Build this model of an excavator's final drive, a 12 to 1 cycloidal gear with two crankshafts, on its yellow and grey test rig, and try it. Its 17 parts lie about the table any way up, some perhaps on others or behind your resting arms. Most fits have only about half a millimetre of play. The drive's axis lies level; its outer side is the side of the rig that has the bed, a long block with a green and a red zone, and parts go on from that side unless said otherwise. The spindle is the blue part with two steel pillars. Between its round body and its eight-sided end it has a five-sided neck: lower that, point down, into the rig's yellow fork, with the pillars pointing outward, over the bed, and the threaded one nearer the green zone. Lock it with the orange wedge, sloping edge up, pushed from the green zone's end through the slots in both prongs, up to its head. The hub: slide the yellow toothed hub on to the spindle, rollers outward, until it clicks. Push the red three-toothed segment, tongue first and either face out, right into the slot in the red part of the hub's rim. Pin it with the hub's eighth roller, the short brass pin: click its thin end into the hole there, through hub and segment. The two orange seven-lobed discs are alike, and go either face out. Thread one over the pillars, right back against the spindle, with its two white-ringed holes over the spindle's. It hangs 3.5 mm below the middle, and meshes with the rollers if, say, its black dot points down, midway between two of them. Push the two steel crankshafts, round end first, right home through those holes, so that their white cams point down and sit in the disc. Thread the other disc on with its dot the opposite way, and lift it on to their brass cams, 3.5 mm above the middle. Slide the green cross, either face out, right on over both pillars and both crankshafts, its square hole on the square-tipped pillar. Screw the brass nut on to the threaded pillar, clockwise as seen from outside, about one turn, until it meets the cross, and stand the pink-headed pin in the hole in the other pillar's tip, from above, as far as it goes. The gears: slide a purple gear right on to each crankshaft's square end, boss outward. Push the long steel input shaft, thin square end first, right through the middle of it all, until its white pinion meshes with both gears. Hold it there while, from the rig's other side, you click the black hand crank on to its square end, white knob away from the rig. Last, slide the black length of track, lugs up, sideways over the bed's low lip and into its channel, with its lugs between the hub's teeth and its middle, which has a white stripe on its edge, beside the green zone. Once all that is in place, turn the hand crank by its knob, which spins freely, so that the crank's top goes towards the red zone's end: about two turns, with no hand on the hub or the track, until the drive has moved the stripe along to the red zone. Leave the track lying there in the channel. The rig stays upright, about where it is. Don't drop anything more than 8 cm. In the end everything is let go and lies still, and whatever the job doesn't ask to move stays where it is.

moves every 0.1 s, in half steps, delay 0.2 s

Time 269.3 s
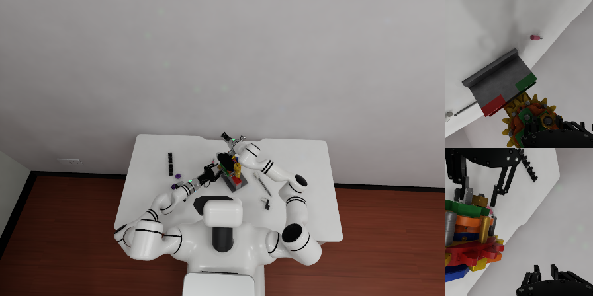C560 R495782425469568566442431544023e562737340 L488803394570527566457442569037e402758299

hold
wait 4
L500500500496500497500
L500500500490500494500
L499502498494500496464
